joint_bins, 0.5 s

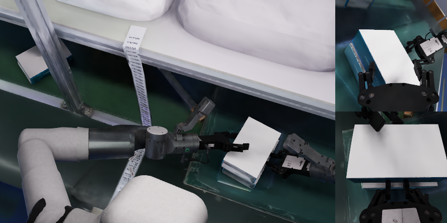R joints 81 67 -104 -86 53 -1 53, 430 -200 94, 13 76 -64, 99 -15 2, 23. L joints -48 40 80 -106 -99 2 8, 436 -86 125, 50 -82 -28, -53 -54 66, 70. Camera -62 -63 1279, 40 16 -90, 38 -93 0

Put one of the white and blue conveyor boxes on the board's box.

128 128 128 131 128 127 129 88 127 124 128 132 128 129 129 255
